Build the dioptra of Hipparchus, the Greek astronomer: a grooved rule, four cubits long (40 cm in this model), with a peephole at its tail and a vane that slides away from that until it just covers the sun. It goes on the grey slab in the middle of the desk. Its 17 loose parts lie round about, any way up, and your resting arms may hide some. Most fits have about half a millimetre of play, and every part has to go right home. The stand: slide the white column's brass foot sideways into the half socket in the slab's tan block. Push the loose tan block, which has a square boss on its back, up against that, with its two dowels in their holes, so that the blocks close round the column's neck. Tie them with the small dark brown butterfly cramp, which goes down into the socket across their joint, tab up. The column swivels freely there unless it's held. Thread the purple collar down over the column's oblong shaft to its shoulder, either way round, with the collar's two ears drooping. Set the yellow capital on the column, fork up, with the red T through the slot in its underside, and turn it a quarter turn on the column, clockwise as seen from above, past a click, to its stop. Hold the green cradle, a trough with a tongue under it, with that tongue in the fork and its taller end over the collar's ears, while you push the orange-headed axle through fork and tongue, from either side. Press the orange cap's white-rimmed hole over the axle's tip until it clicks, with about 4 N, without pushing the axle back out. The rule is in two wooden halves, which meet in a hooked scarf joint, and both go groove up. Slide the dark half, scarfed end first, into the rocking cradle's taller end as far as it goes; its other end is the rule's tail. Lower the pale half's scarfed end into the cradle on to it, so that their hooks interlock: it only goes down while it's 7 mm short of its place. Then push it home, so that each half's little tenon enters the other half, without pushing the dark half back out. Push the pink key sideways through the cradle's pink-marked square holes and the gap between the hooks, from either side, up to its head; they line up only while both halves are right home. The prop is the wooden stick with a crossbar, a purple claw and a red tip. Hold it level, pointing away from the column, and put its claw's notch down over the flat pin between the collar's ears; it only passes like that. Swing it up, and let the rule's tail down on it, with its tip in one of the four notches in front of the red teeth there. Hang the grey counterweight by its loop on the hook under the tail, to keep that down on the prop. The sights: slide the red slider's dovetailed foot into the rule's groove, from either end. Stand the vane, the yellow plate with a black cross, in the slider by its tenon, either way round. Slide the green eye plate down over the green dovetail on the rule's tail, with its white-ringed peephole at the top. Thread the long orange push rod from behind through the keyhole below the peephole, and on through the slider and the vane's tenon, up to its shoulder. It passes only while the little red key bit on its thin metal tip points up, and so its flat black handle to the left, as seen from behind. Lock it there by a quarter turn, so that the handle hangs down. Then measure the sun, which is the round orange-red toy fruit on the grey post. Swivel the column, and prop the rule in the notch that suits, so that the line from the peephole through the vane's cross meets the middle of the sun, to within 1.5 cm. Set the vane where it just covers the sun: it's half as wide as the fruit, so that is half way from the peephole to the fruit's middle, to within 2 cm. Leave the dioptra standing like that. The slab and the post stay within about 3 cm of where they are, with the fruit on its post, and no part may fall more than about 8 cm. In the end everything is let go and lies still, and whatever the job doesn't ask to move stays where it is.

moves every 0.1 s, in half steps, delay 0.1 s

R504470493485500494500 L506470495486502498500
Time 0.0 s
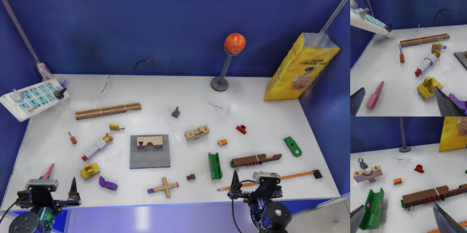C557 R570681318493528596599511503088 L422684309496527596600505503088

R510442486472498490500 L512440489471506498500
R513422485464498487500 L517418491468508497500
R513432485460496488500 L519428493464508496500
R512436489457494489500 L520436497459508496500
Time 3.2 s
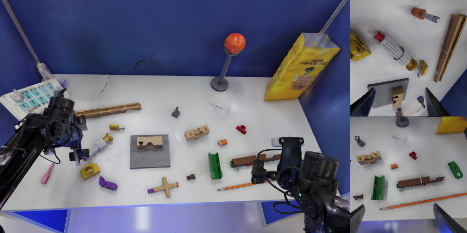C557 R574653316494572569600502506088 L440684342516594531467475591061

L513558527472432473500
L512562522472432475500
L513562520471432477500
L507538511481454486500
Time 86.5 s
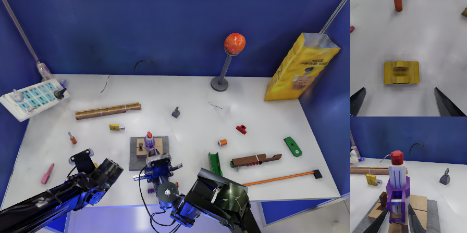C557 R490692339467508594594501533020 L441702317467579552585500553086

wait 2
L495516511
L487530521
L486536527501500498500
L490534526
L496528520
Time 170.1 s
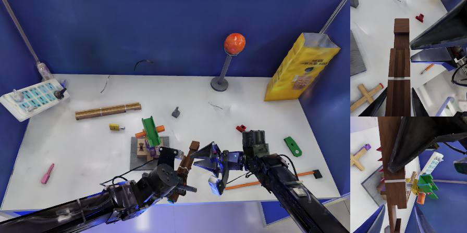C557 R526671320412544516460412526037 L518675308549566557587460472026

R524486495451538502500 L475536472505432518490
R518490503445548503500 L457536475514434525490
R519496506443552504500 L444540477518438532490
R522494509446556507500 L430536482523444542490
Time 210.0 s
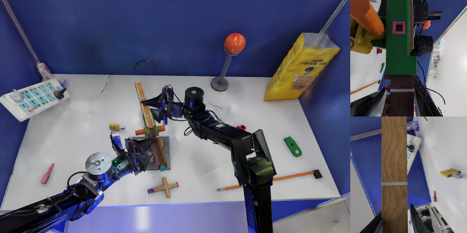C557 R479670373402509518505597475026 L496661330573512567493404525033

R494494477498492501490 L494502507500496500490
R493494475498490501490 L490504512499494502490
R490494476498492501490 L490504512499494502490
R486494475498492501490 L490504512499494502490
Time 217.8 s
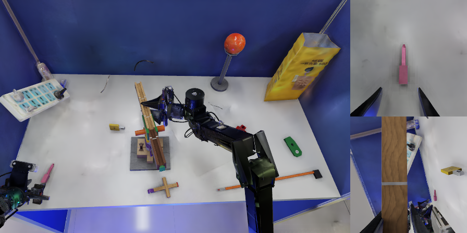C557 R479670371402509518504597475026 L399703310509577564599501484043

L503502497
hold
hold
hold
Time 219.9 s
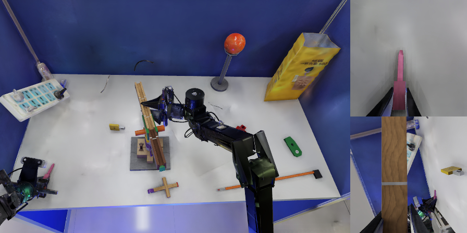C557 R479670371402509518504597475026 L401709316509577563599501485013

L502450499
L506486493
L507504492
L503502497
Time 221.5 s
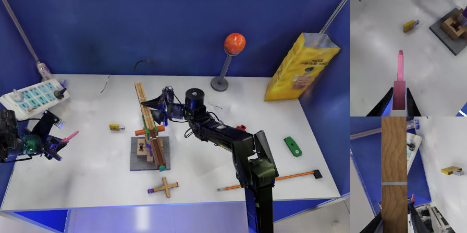C557 R479670371402509518504597475026 L425675337546577543577490436013

L602462515494546486490
L606470515494546486490
L610478510494546486490
L610482508494546486490
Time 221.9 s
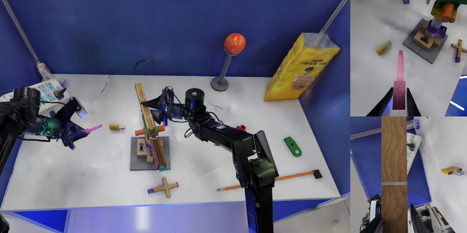C557 R479670371402509518504597475026 L444670342561575525555483418013

L604486502494542486490
L595488497494536486490
L581490493495528488490
L571490494497524489490
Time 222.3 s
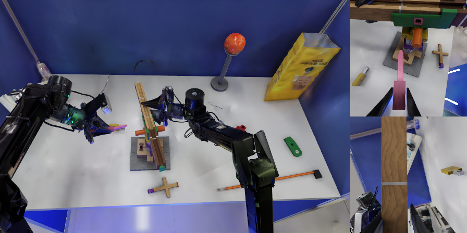C557 R479670371402509518504597475026 L461668343569572508533478408013

L559492499498516491490
L549494502498508493490
L531494501497502495490
L515494500
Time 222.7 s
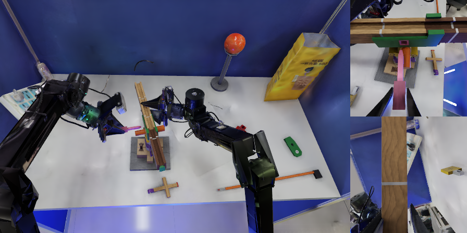C557 R479670371402509518504597475026 L470668343571571503526477406013

L504496499
L504496499
L504496499
L504496499
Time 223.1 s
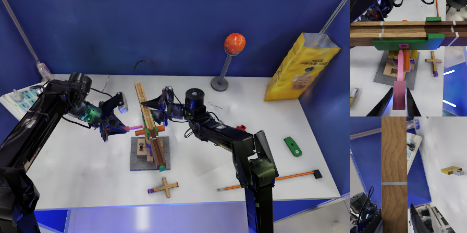C557 R479670371402509518504597475026 L470668343571570503527476407013

L502496499
hold
hold
hold
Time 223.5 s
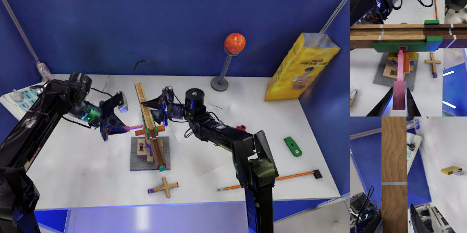C557 R479670371402509518504597475026 L470667343572569502526476407013

hold
L501498498
L501496496
L501496496
L501498496
L501496498
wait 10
L501500498
L512498501
L522500504
L529502509
L531504513
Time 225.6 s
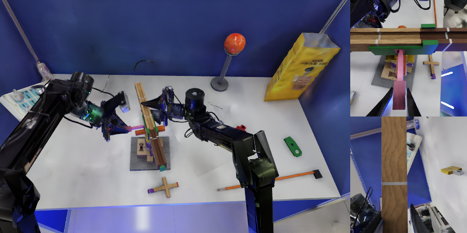C557 R479670371402509518504597475026 L473666343572570502527475407014

L533502514
L534500512
L524500511
L522500511
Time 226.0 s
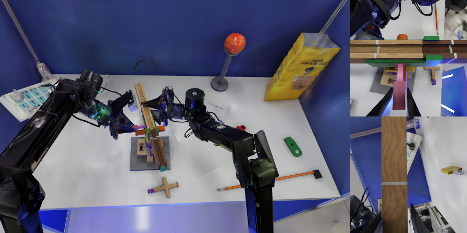C557 R479670371402509518504597475026 L478666344571570502527475407013

L520500510
L522500511
L516500509
L517500507503502497490
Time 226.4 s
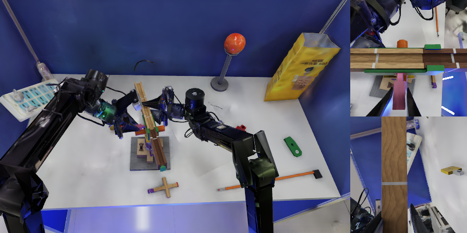C557 R479670371402509518504597475026 L481666345571570502527475407014

L519498506
L522496504503504497490
L524496505502504494490
L518496503502504494490
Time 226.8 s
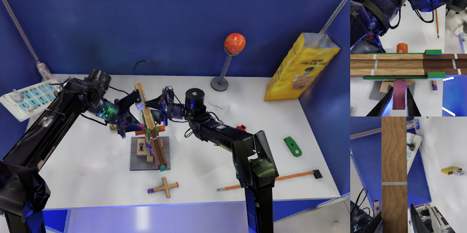C557 R479670371402509518504597475026 L482667346571570502527476407014

L514496502
L514496502
L514496502
L514496502
L512496501
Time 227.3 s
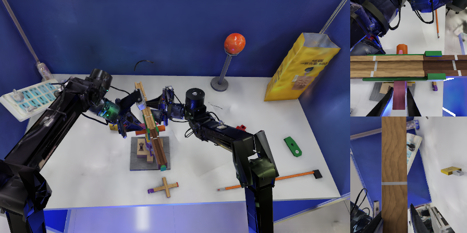C557 R480670372402509519504597475026 L483667346571570502527475407014

L510496501
L510496501
L510496501
L510494501
L510494501
L510496501
L511496499
L510496501
L510496501
L510494501
R501500498 L504498501501500498490
L498502501500500500490
R501500498500500500514 L498502501500500500514
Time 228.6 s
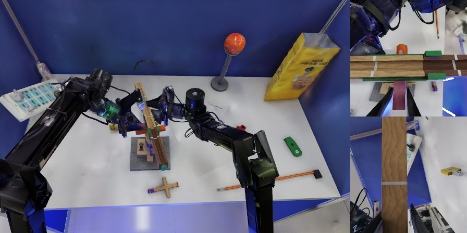C557 R480670372402509519504597475026 L483667346571570502527475407014

R501500498500500500512 L498502501500500500512
R504500501500500500508 L494504500499498502509
R514504510 L484510504500496508500
R512504508 L484510504500496508500
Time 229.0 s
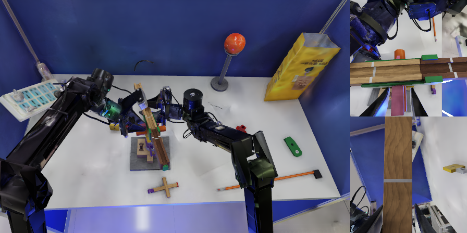C557 R478669371402508517504597476037 L485666346574568501524474406024

R507504504 L487508502500496508500
R503504503 L491506502500498506500
L494504500
R524500497 L488494499
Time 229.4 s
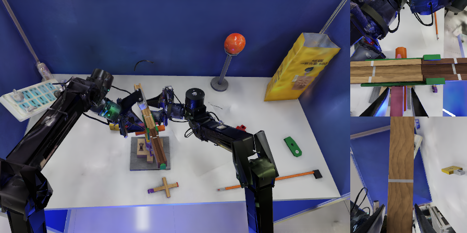C557 R479669371402509518504597475037 L484667346572570501526475407024

R544496492 L480486498
R567512486507498490500 L473478500
R577532485516494480500 L471472500
R581562467525482466500 L471468498
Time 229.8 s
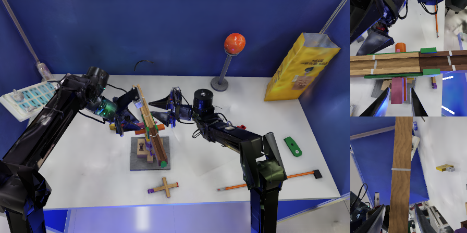C557 R490671370403513518509597479037 L479664346571570502527476407024

R579580450531470457500 L470468495
R578572425534460462500 L482480497
R577554408534454470500 L495492496
R571518394532450484500 L503498497
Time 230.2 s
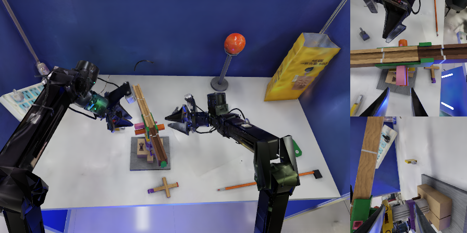C557 R505683359406534504534594502037 L475660346570571503527477407024

R567492386531450495500 L503500497
R548472379529450502500 L505500497
R535464375526452504500 L502500499
R520464370525452499500
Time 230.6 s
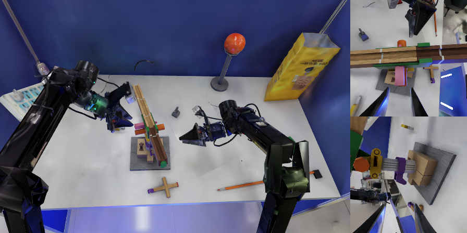C557 R516679338409539483533590530037 L475659346571570502526476407024

R514470369526452491500
R504486368527452481500
R497496368526452474500
R505514370531454467500
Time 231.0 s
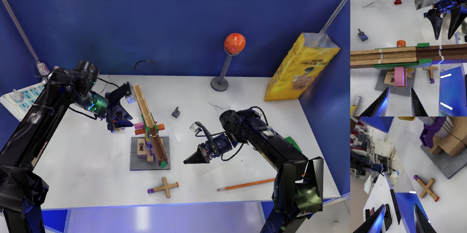C557 R517675314421552467528578556037 L476660346571570502526476407024

R514524375532456462500
R529534388539458461500
R538538399543458461500
R543540417545460461500
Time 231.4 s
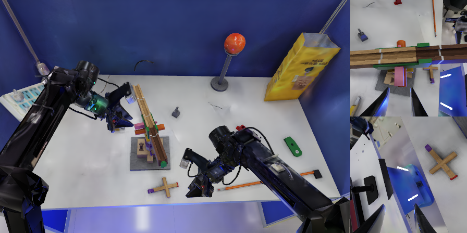C557 R521679291447577465523553582037 L476660346571570502526476407024

R543540431545462459500
R507532450536466454500
R468522461530468448500
R427516470519480451500
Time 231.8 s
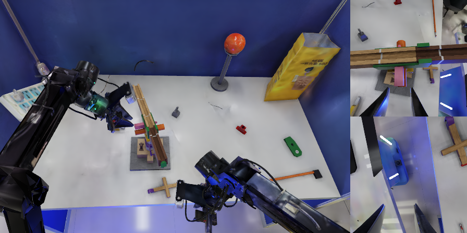C557 R522685280478595478508524597037 L476660346571570502526476407024

R408514473512492458500
R402524477511494462500
R403532484515492465500
R418538524519484470500
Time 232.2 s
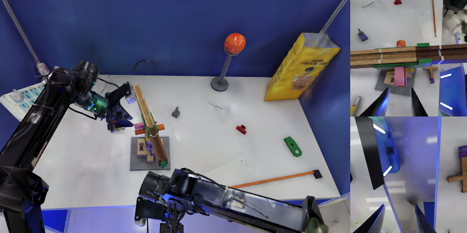C557 R501689276501599487502513599037 L476660346571570502526476407024

R432540559521476473500
R463540596518472476500
R487540607513468479500
R508540615509468478500
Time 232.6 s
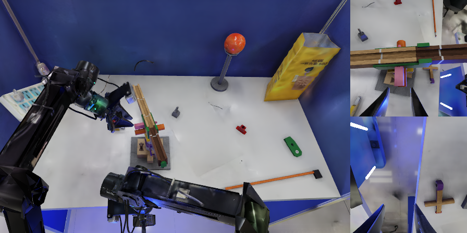C557 R490696291512599499488503599037 L476660346571570502526476407024

R512542614507466477500
R514528567503476482500
R515512521501488490500
R508502494498494493500
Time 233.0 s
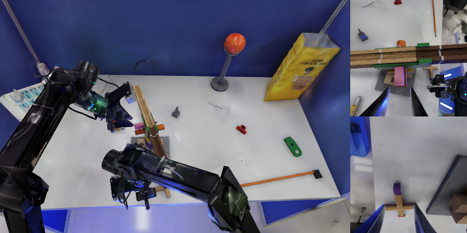C557 R490701306519598505475500597037 L476660346571570502526476407024

R508502494498498493500
R510502495498498493500
R510506495498498493500
R507506496
